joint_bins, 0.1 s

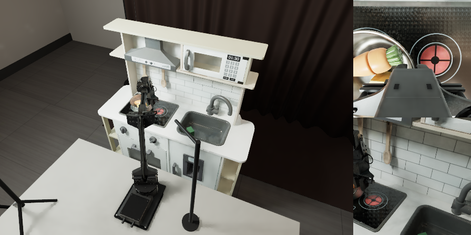R joints 24 22 -21 -5 81 27, 376 154 52, 16 -1 -99, -4 -100 1, 12. Camera -436 -312 818, 68 27 -68, 37 -93 0

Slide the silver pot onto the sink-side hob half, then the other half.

129 129 126 128 129 128 59
